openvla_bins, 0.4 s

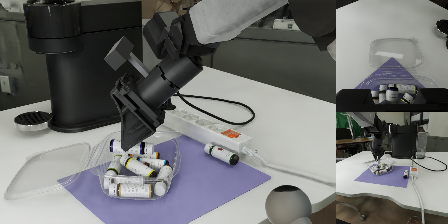R -71 56 758, -73 60 31, 6 -40 91, 20. Camera 421, 0 -93 -37

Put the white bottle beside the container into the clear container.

127 137 132 128 128 129 0
